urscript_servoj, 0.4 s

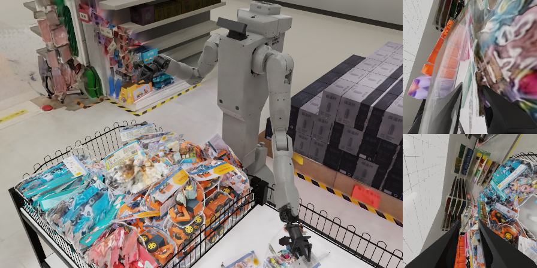R joints 22 -36 -33 139 -128 -13 -42, 469 -381 616, 97 17 -17, -10 -36 -93, 35. L joints 11 14 35 -57 -51 15 -4, 548 762 150, 55 76 -34, 20 -52 -83, 34. Camera 1569 1067 1482, -62 -55 -56, -67 75 0
servoj([0.3810, -0.6307, -0.5812, 2.4263, -2.2379, -0.2324, -0.7344]) # right
rq_move(155) # right
servoj([0.1833, 0.2444, 0.6142, -0.9965, -0.8941, 0.2564, -0.0700]) # left
rq_move(158) # left

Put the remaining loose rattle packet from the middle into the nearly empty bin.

rq_move(153) # right
servoj([0.1565, 0.2258, 0.6131, -1.0539, -0.8945, 0.2768, -0.0555]) # left
rq_move(154) # left
